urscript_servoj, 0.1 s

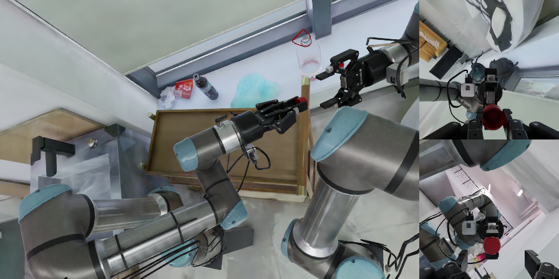R joints 66 -55 74 0 -59 -65, 444 -163 633, -52 81 28, 61 12 79, 76. L joints 35 -100 134 -197 -93 -34, 409 -111 649, 52 -81 -28, 60 58 -55, 30. Camera 139 -187 1347, 23 39 -89, 11 -92 -37
servoj([1.1445, -0.9614, 1.2905, 0.0032, -1.0242, -1.1322]) # right
rq_move(35) # right
servoj([0.6166, -1.7448, 2.3303, -3.4450, -1.6152, -0.5939]) # left
rq_move(169) # left

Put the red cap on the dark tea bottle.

servoj([1.1565, -0.9877, 1.3253, -0.0035, -1.0129, -1.1368]) # right
rq_move(84) # right
rq_move(255) # left
